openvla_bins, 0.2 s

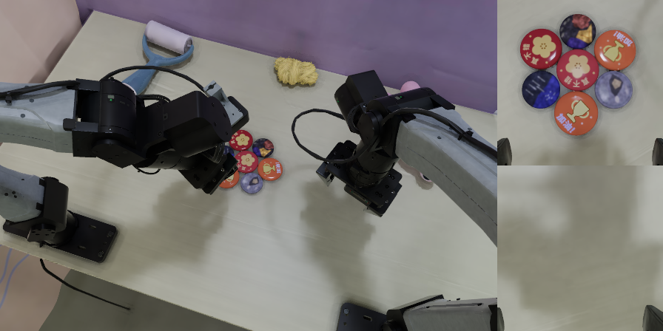R 175 47 680, -3 43 90, 78 57 -24, 75. L -54 -19 649, 39 3 92, 68 66 -31, 75. Camera 711, 2 -44 -90

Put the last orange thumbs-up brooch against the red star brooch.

done
